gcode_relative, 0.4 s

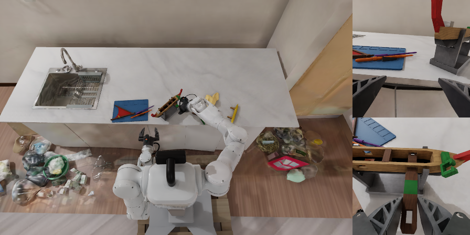R 592 -46 104, 43 49 -75, 75 -67 -1, 20. L 450 178 34, 98 -1 -18, -1 -100 4, 76. Camera -182 -29 1351, 48 1 -88, -2 -100 -2

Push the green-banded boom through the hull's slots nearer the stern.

T1 G91 G1 X6.2 Y6.4 Z0.2 A0.0 B0.0 C0.0 S0.0
